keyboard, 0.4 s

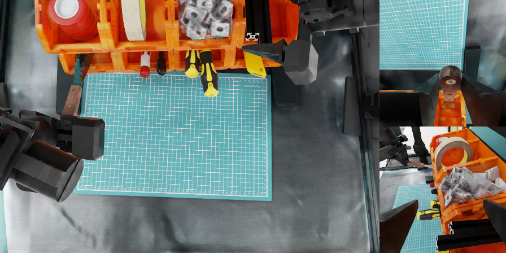R 100 455 243, -83 54 14, 15 -2 99, 86. L -207 586 110, 15 93 33, -99 11 13, 23. Camera 789, 1 98 18, 100 -1 0

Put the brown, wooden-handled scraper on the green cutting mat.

L> a20 r11 s60 e9 l3 x23
